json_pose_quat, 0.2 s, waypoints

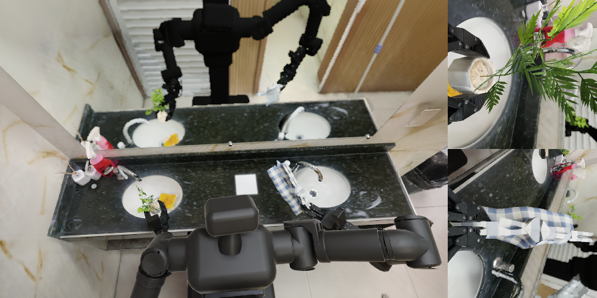R 206 -358 178, 67 58 -47, 68 -74 5, 7. L 284 373 53, 86 39 -32, 41 -91 -1, 59. Camera -95 13 1272, 49 -1 -87, -5 -100 -1
{"right": {"position": [0.206, -0.358, 0.178], "rotation": [0.168, -0.794, -0.323, -0.487], "gripper": 0.007}, "left": {"position": [0.284, 0.373, 0.053], "rotation": [0.127, -0.794, -0.169, -0.569], "gripper": 0.059}}

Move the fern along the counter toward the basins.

{"right": {"position": [0.238, -0.293, 0.167], "rotation": [0.176, -0.766, -0.442, -0.432], "gripper": 0.000}, "left": {"position": [0.318, 0.308, 0.057], "rotation": [0.088, -0.799, -0.123, -0.582], "gripper": 0.046}}
